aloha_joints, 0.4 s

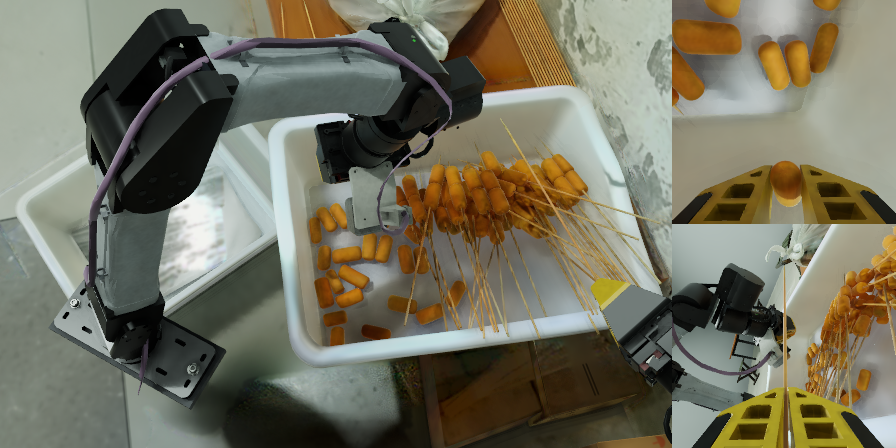R joints 6 52 17 16 -55 52, 235 -146 196, 44 88 -18, 27 -32 -91, 2. L joints -34 111 83 -72 -19 100, 296 177 91, 5 36 -93, -71 67 22, 16. Camera -78 -16 802, 38 21 -90, 47 -88 0
[-0.588, 1.930, 1.452, -1.261, -0.338, 1.743, 0.17, 0.112, 0.906, 0.304, 0.285, -0.968, 0.915, 0.02]

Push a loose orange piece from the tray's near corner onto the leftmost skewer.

[-0.613, 1.802, 1.567, -1.306, -0.316, 1.648, 0.12, 0.175, 0.903, 0.305, 0.280, -0.975, 0.911, 0.01]
